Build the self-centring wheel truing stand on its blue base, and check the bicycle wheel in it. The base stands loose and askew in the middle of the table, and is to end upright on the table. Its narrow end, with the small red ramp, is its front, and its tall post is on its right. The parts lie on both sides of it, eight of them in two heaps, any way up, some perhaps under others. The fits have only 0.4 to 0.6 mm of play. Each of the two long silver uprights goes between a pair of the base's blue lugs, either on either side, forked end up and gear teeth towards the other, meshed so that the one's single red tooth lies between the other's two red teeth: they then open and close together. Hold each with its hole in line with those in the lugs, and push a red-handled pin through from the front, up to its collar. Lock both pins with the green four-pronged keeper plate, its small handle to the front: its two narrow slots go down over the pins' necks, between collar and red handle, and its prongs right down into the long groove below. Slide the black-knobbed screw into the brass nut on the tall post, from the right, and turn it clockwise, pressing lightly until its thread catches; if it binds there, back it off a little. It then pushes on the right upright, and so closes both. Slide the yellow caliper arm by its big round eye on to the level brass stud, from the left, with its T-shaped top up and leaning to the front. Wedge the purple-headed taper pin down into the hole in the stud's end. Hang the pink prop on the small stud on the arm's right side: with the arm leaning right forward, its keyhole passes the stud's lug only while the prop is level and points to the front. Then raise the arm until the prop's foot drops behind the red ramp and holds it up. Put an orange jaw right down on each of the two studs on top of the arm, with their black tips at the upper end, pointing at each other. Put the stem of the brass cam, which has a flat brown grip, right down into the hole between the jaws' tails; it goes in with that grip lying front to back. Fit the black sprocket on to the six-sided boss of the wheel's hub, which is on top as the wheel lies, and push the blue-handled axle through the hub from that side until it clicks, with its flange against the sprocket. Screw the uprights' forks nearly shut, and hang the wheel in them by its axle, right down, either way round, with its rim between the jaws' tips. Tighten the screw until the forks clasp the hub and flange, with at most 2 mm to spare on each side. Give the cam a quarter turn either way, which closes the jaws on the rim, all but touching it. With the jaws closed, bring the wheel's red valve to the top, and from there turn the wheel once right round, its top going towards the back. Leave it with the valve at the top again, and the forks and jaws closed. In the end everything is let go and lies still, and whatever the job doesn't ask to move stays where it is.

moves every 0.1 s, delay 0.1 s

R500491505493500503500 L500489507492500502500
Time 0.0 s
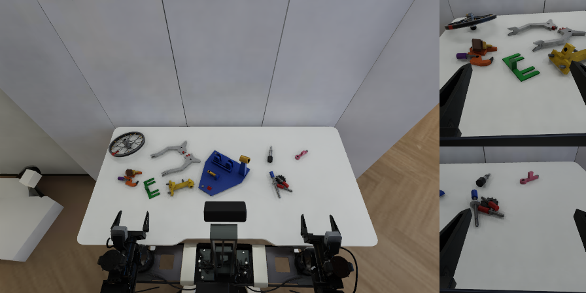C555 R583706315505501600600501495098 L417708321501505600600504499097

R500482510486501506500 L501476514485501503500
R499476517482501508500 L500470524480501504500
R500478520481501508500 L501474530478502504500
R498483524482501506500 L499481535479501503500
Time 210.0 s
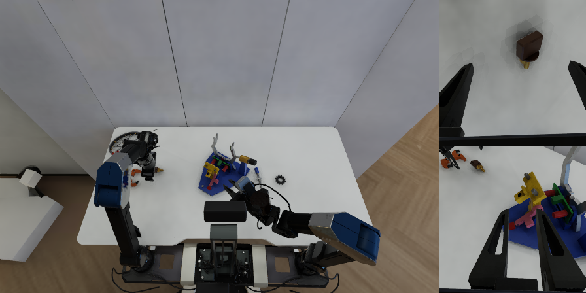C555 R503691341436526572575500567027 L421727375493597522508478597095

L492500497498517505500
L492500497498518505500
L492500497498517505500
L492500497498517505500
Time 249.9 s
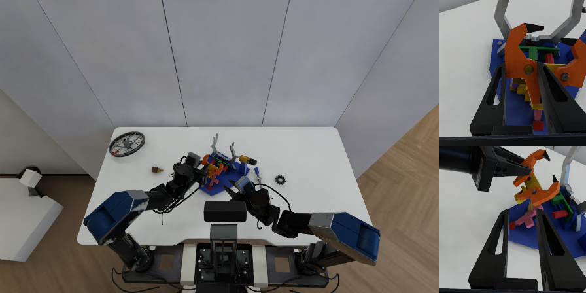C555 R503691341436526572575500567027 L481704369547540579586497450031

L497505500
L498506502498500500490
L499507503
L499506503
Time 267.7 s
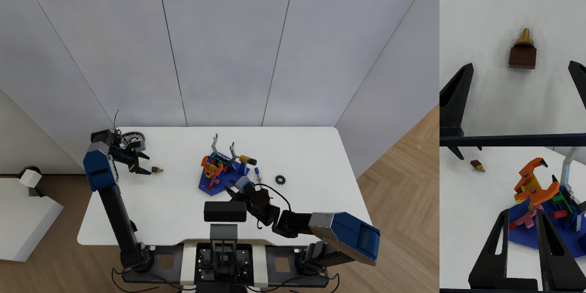C555 R503691341436526572575500567027 L416728381564576507530483406095

L503502500501499502460
L506506499501498503460
L508509497501499504462
L509510496501499504481
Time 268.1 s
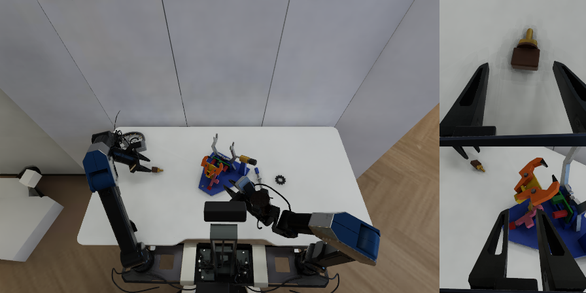C555 R503691341436526572575500567027 L417730382562578510534485407053

L509510497501499504493
L508510497501499503500
L508510498
L507512498
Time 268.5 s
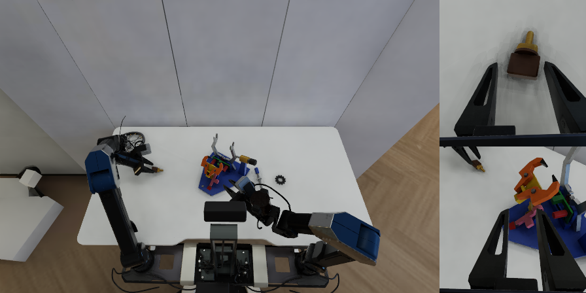C555 R503691341436526572575500567027 L419733381559580513536488408047

L504508498
L503504498
L501501500500501501460
L501501500500501501460
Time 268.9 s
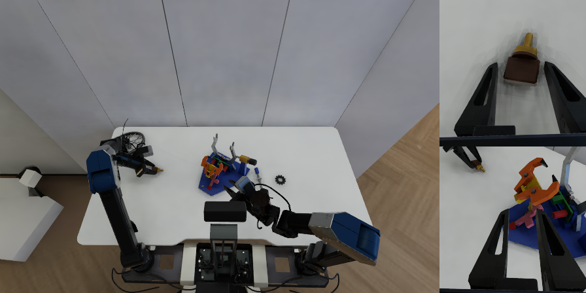C555 R503691341436526572575500567027 L420735381559580512536488407034

L501501500500500501466
L501501499500500501466
L501501500500501501466
L501496500
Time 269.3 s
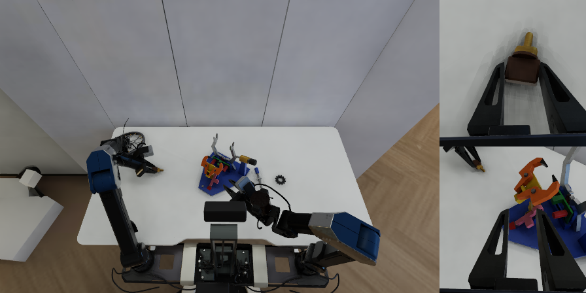C555 R503691341436526572575500567027 L420735381558580513536489407034

L501491500
L500485501
L500481501
L499475501
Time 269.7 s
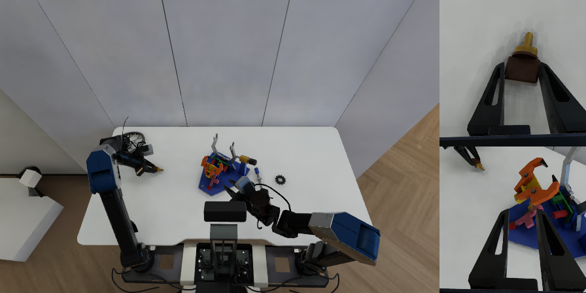C555 R503691341436526572575500567027 L421731380558581511536487407034

L499472501
L500481502
L499492502
hold
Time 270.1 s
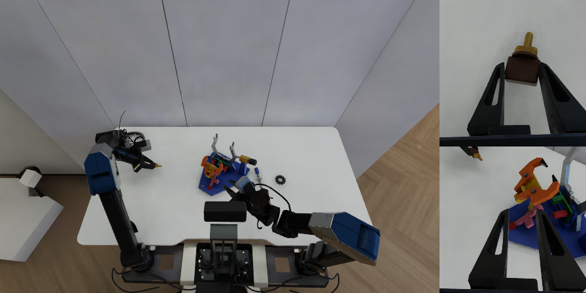C555 R503691341436526572575500567027 L421724380558581512536488407034

hold
hold
L504496486505501504490
L507494472509502508490
L510489466509503509490
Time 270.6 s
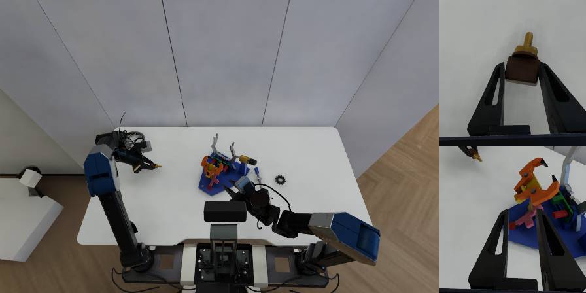C555 R503691341436526572575500567027 L421725376554583514535493407034

L512484467511504510490
L513485466512504510490
L512487471510503508490
L514486472511503509490
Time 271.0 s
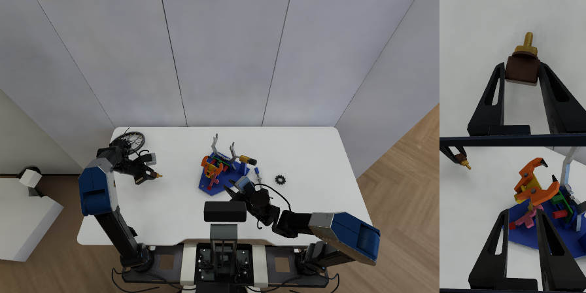C555 R503691341436526572575500567027 L425721364544587522530509405034

L516487471512504511490
L514491476508504508490
L515487478511504508490
L518487477513504511490
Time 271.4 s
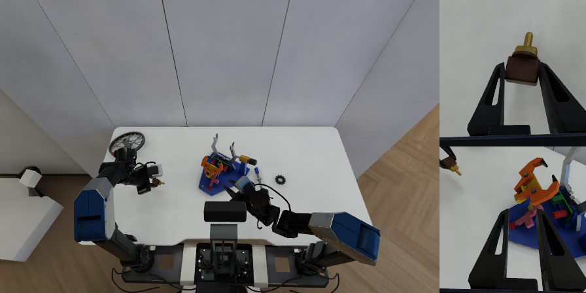C555 R503691341436526572575500567027 L429718356533589532524525406034

L525487472513506513490
L527483476516507513490
L529484480516507512490
L531485482514508512490
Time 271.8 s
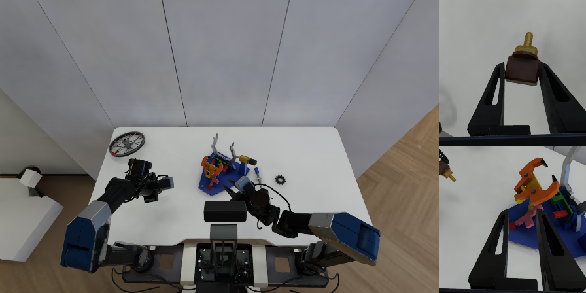C555 R503691341436526572575500567027 L437714348517587546513544411034

L533486487513509512490
L535488490512509512490
L537490494512508512490
L538489498512508513490
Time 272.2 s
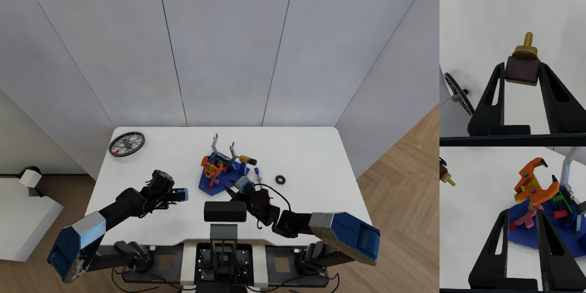C555 R503691341436526572575500567027 L448708344507579561497561421034

L539492502511507514490
L541492505511507514490
L541494508510507514490
L540494510510506513490
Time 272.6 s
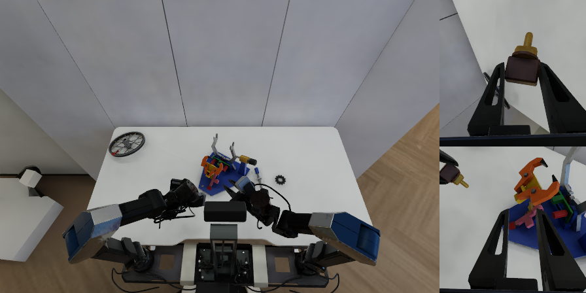C555 R503691341436526572575500567027 L462703346498568574479572434034

L528498508507504510490
L524500509505503508490
L521499510505502507490
L522497510505502506490
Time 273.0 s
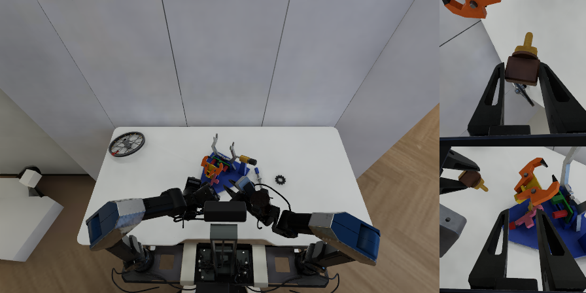C555 R503691341436526572575500567027 L471702350494560580468575442034

L519499508504502505490
L512501506503501504490
L509502505502501503490
L506501503
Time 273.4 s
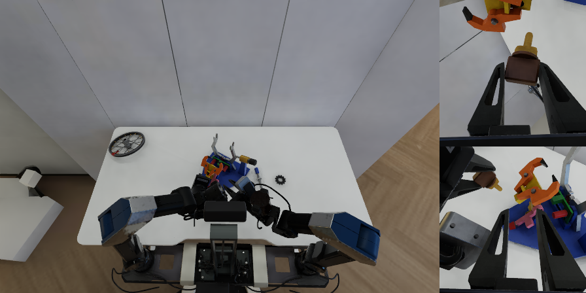C555 R503691341436526572575500567027 L476701352492556583462575446034

L503500502
hold
hold
hold
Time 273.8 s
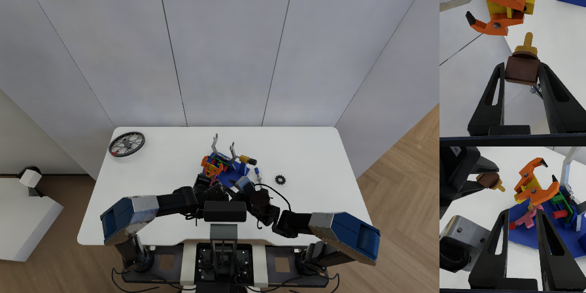C555 R503691341436526572575500567027 L477701352493555583462576446034

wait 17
R509499502
R517499504
R524499505
R524500505
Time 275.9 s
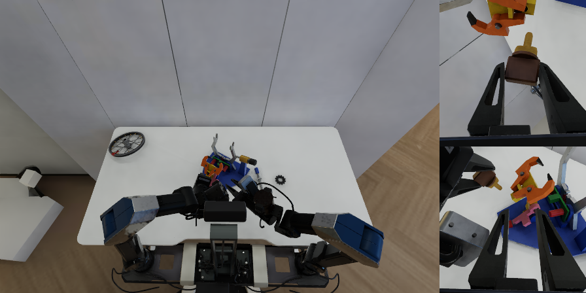C555 R507691342435526572574500567027 L477701352493555583462576447034

R516500504
R514499503 L502500502501502500490
R513500502 L502501503501503500490
R515500503 L501501503501502500490
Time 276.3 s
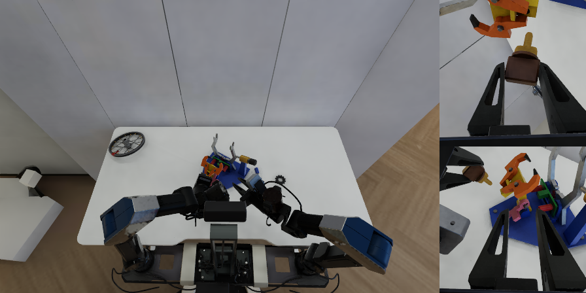C555 R512691343435526572574500567027 L478701353494554584460576448034

R511500502 L500501503
R506500501 L501502504501502501490
R503500500 L502503506501504502490
L501503505501503501490
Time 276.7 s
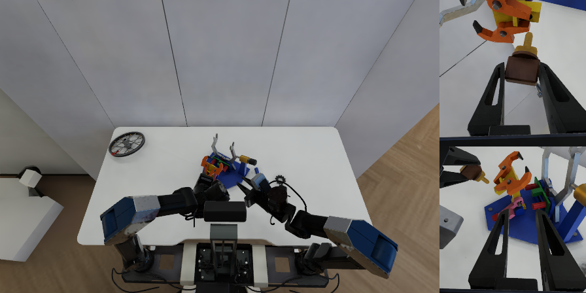C555 R515691344436526572575500566027 L479702355496553585456576451034

L501502505501502501490
L502503505501503501490
L501503505501503501490
L499503503
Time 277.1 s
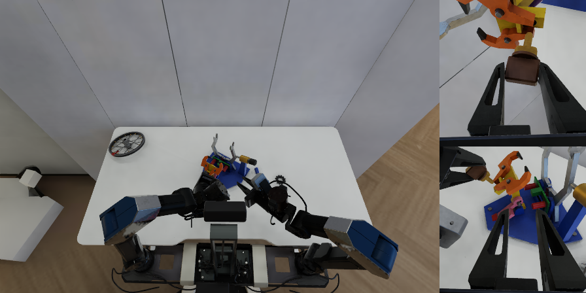C555 R515691344436526572575500566027 L480703356499551586453576455034

hold
hold
hold
L500502501
L501505502
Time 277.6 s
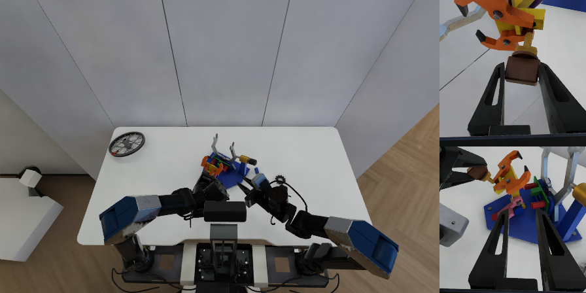C555 R515691343436526572575500566027 L480703357499551586453576455034

L501506502499500501490
L501507503
L501507503
L501505503
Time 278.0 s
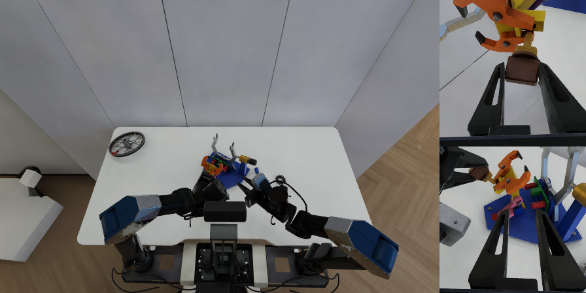C555 R515691343436526572575500566027 L480704357499551586453576455034

L501504501
L500502501
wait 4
L501501499
hold
L501501499
L501502500
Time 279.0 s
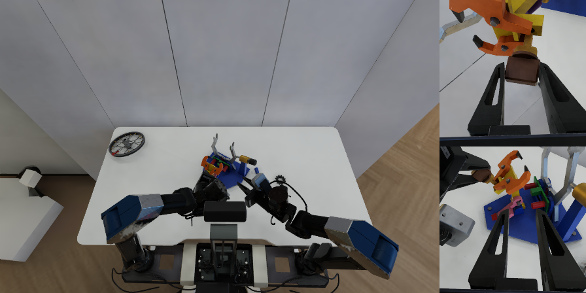C555 R515691343436526572575500566027 L480705358499551586453576454034

L501502501
L501503501
L501502501
L501503501
L501503502
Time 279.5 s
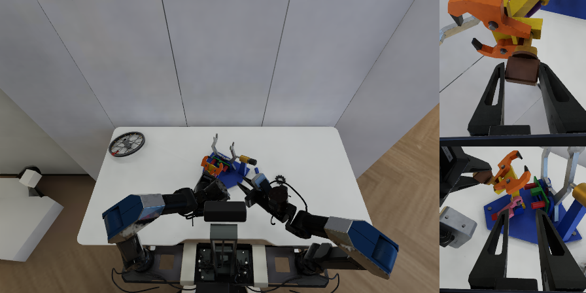C555 R515691343436526572575500566027 L481706358499551586453576455034

L501505503
L502505503
L502506503
L502506503
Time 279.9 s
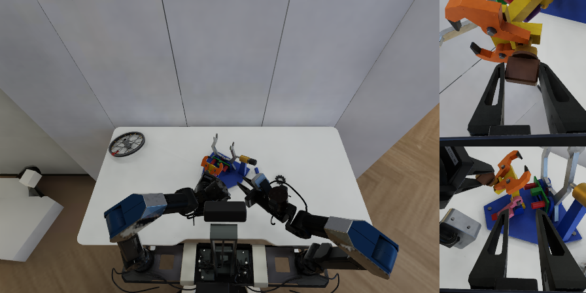C555 R515691343436526572575500566027 L481708359499551586453576455034

L502506503
L501504502
hold
hold
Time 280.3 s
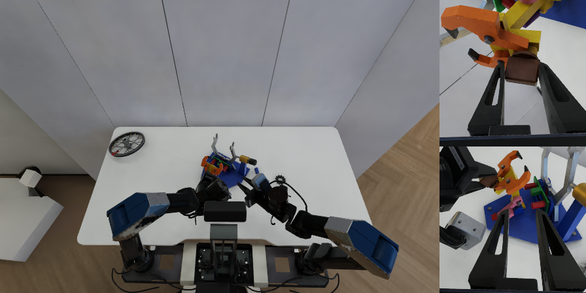C555 R515691343436526572575500566027 L482709360499551586453576455034

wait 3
L500501500499500500516
L500501500499500500516
L500500500500500500514
hold
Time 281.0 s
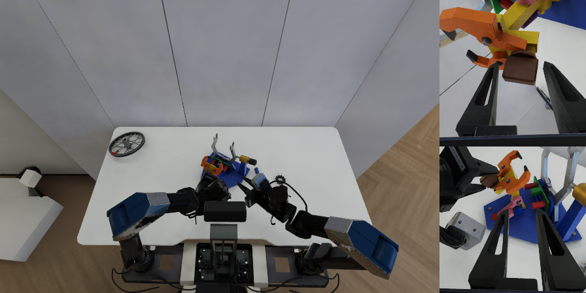C555 R515691343436526572575500566027 L482709360499552586453575454047

hold
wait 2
L500495494
L501490488501500499500
L502485480
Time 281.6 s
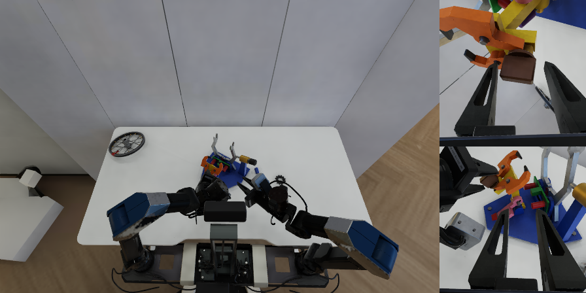C555 R515691343436526572575500566027 L481710359497552585452574453047

L503482476
L503487483
L503493493
L501497498
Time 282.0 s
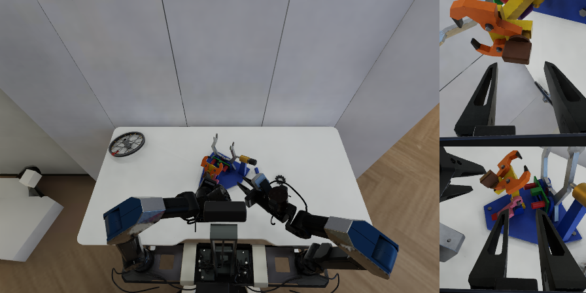C555 R515691343436526572575500566027 L482705353499551586453575454047

L501498499
L501498499
L501498499
hold
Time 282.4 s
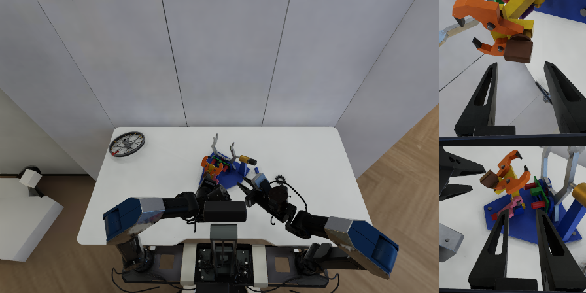C555 R515691343436526572575500566027 L482705353499551586453575454047

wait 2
R511508505496502498540 L486502504500495497522
R523516510492503495540 L471504508501491495522
R530519514490505493540 L461505511501489495514
R531519515490506493537 L459504513501489494500
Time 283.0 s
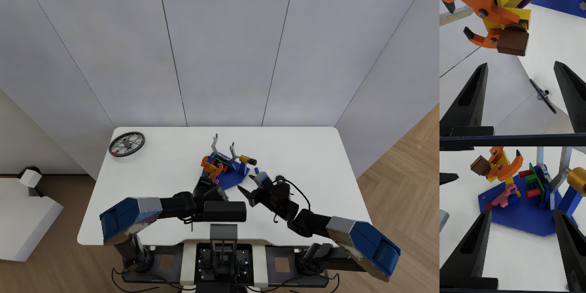C555 R522697346439537571576502565072 L475706355494551586461578451067

R531518516490506493526 L460504513502489494500
R530518515490506493511 L461505512502489494500
R530518515490506493500 L462506513502489495500
R530520515490505493500 L462507514503489495500
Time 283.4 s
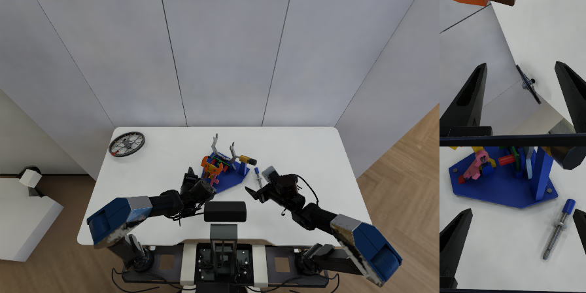C555 R533704350448552568580503560097 L461708360486549586474582449068

R530521516490505493500 L462507514503490495500
R530521516489506493500 L462509514503490496500
R531521515489506493500 L462509516503489496500
R530521515489505493500 L464510515503490496500
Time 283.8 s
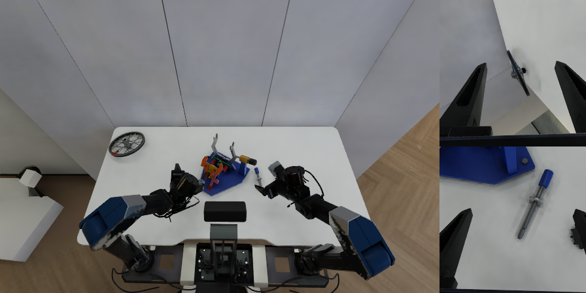C555 R543712354456564563583503555097 L449710365479546586485586450068

R530521515489505493500 L463510516503490497500
R530521515489505493500 L463511516503490497500
R529521515490505493500 L464511516504490497500
R530522515489505493500 L464513516503490498500
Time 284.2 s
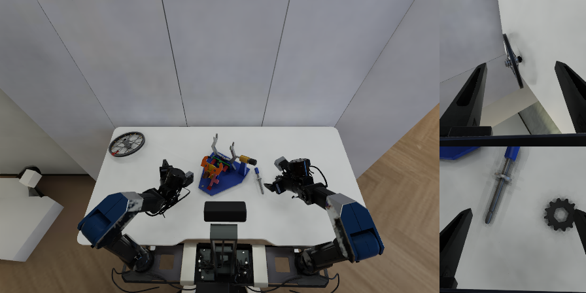C555 R556721360468578554587502550097 L435712372470541586497590456068

R531522515489506492500 L464514516503490499500
R531522514489506492500 L464513517503490499500
R518513509494503496500 L464514517503491499500
R507505505498502499500 L463514517503491499500
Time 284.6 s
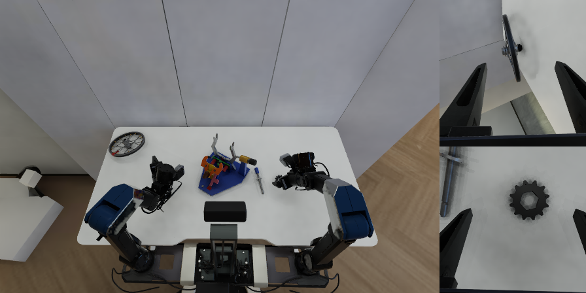C555 R566728364478587545590500544097 L423715379461537584505592462068

R501500502 L464515516502491499500
L465515517502491500500
L465514518503491500500
L468514517503492500500
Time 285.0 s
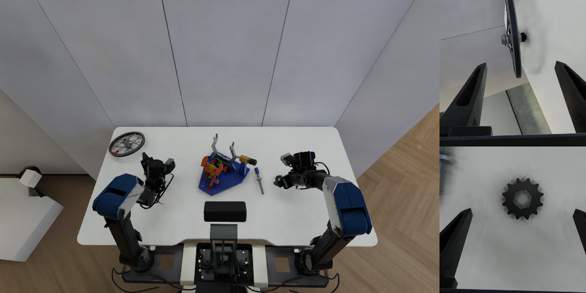C555 R567728364478587545590500544097 L411718386452532582510595469068

L478512510501495500500
L482509509501496500500
L483507509501496500500
L482505509502496500500
